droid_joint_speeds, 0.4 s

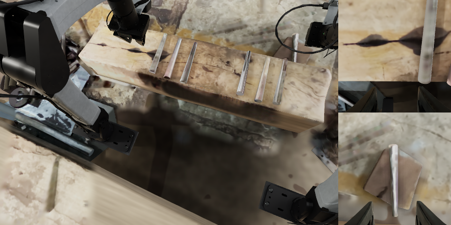R joints 10 126 89 -23 0 0, 523 -219 179, 50 8 -86, 17 -99 0, 42. L joints -2 97 74 -69 0 -6, 295 300 252, -2 0 -100, 7 -100 0, 41. Camera -10 5 862, 20 18 -96, 36 -93 -10

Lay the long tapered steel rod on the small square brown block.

done
